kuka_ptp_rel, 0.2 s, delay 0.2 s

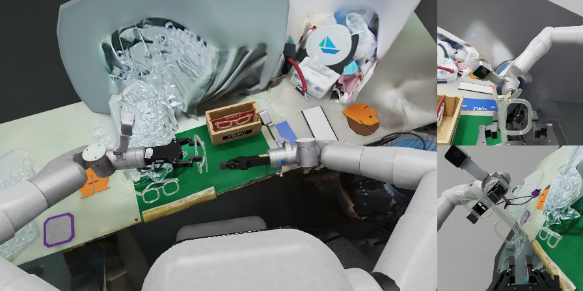R joints 68 52 -115 -91 112 5 55, 327 -30 151, 0 100 -2, 50 -1 -87, 15. L joints -89 57 126 -96 -98 -22 -58, 354 48 233, -3 -100 1, -95 4 32, 46. Camera 119 20 844, 37 -5 -93, -15 -99 0

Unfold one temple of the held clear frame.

R: PTP_REL {A1 -1.05, A2 0.27, A3 0.03, A4 -0.86, A5 0.94, A6 -0.97, A7 0.01}
R: GRIP(15.7)
L: PTP_REL {A1 0.24, A2 1.05, A3 0.16, A4 -1.71, A5 -0.91, A6 0.39, A7 1.58}
L: GRIP(0.0)
